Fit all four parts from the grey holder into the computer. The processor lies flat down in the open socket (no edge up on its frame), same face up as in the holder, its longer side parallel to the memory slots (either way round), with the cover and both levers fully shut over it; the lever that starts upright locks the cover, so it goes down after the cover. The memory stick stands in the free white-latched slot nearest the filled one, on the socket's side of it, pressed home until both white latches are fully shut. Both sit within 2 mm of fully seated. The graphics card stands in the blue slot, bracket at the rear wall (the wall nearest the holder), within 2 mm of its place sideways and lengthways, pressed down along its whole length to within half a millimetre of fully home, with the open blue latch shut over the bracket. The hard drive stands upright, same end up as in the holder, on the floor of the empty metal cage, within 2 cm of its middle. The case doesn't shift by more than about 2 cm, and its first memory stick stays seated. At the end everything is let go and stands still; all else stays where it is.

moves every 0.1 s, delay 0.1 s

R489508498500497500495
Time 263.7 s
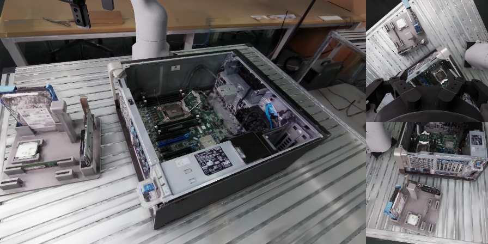C548 R462541344499600501519499598085e485460461

R479516497500494500495
R471522495500493500492
R472521494500493500500
R474518494500494500493
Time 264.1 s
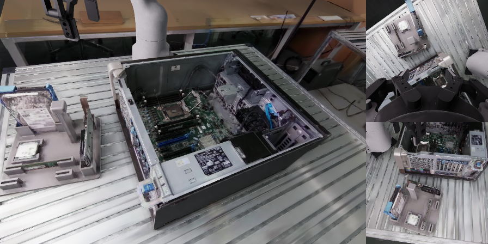C548 R454547343499600501511499599077e484459457

R474518496500494500500
R473519496499493500492
R474519495499493500495
R473520495500493500492
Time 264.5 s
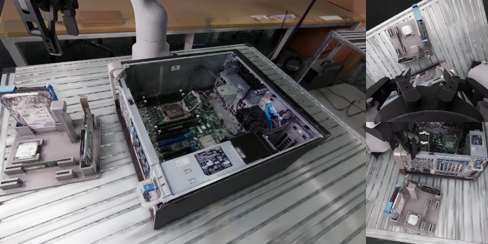C548 R444555341499600500501500600069e481456450

R473520495500493500495
R473518494500493500492
R473518495500493500495
R473518495500493500493
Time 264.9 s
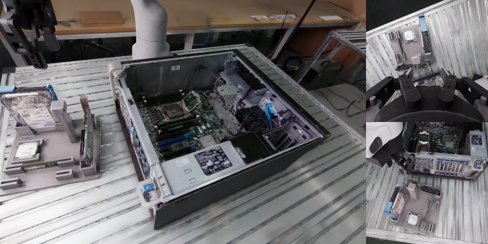C548 R434563339500600500491500600059e477454441

R473519495500494500500
R475517495500494500491
R479514495500495500495
R484511496500496500500
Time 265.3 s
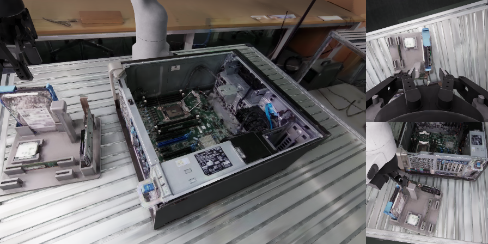C548 R423570338500600500482500598050e473453432

R492506498
R493505498500498500500
R493505497499498500500
R491507497499498500500
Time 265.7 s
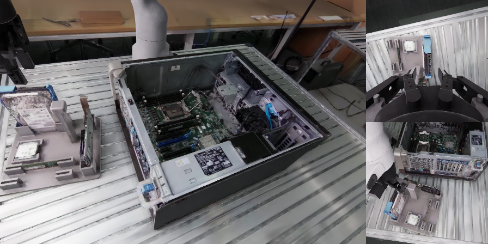C548 R419573337499600500478500598048e471452427

R493506498
R494504498500498499500
R494504497
R493505497500498500500
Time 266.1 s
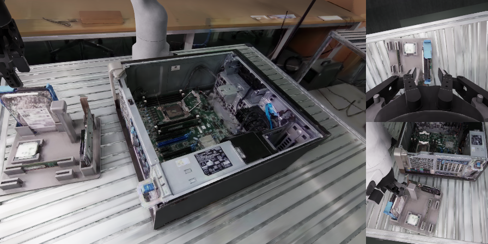C548 R417575337500600500476500597048e471453425

R495504498
R498502499
hold
hold
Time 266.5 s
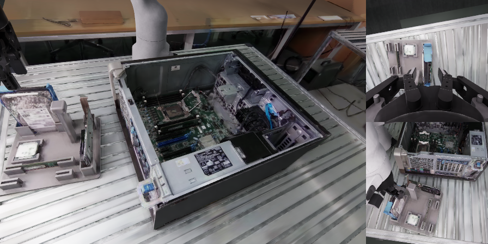C548 R415576336499600500474500597048e470453422

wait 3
R500508500
R500514500
R501513501
R501510500
R501506500
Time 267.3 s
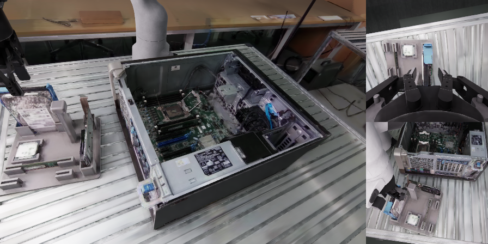C548 R415581336499600500474500597048e469453419

R501509500
R501509500
R501506500
R500505500
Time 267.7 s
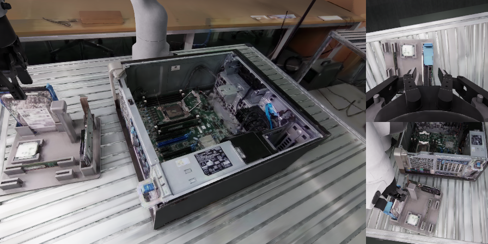C548 R415584336499600500474500597048e468453417

R500506500
R501505500
R501503500
R501501500
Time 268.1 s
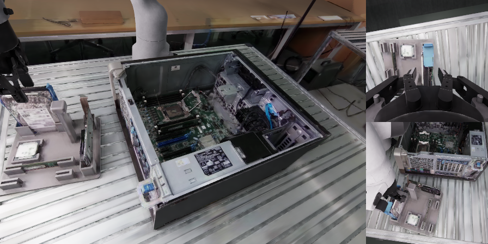C548 R415586336499600500474500597048e468453415

R501501500500499499460
R501501500500499499460
R501500500500500500463
R500500500500500500473
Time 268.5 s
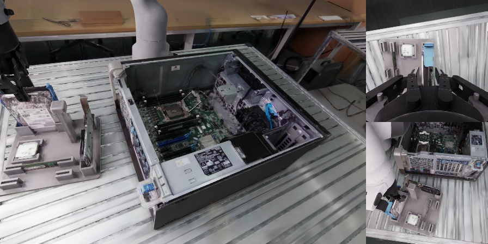C548 R415586336500600500473500596026e468453415

R500500500500500500483
R500500501500500500485
R500500501500500500485
R500500501500500500485
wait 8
R500485500
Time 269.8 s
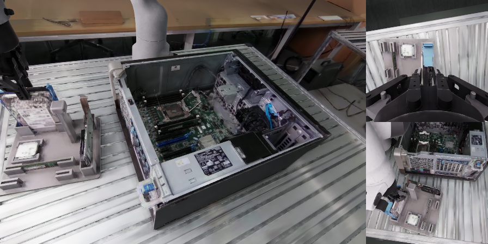C548 R415586336500600500473500596023e469453417

R500470500
R500453499
R499449498
R500446498
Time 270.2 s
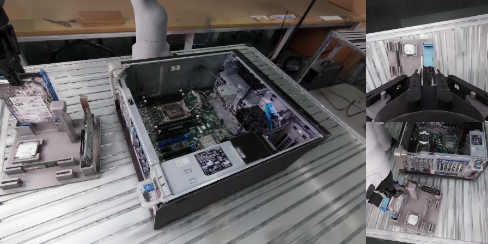C548 R415574337500600500473500596023e470453425

R500442498
R500438498
R500439498
R507452497
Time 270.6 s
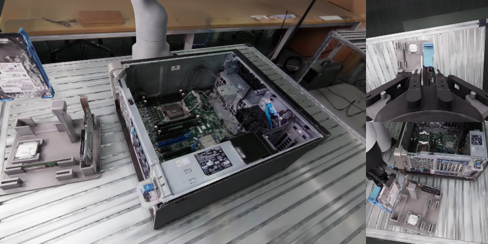C548 R415548337500600500473500596023e474453437

R513461496
R525478496
R531488494500499499490
R536496493
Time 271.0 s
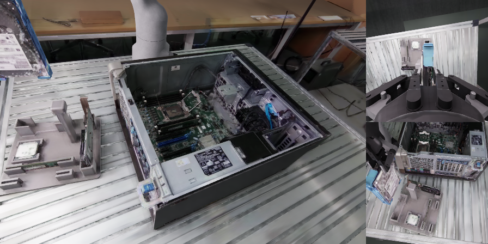C548 R422538336500600500473499596023e476454441

R536497493500499499490
R536497494
R537497494500499498490
R537497494
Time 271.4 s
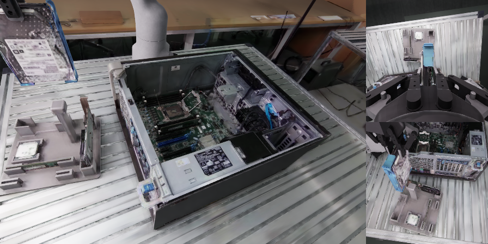C548 R436538334501600501471499596023e477454445

R536497494
R537496494499499499490
R538497494
R537497494500499499490
